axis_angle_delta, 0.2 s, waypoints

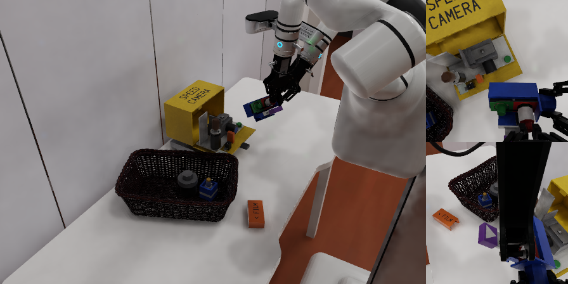R 291 -153 186, 34 55 -77, 90 -44 9, 28. L 275 -103 220, 8 -5 -100, -44 -90 1, 12. Camera -50 783 731, 42 -70 -58, -86 -51 0

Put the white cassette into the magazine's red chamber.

right position: 0.0 0.0 0.0; rotation: -0.17 -0.99 -0.03 0.9; gripper: 0.0
left position: 0.4 -0.1 -0.4; rotation: 0.91 0.24 0.33 0.2; gripper: 0.0
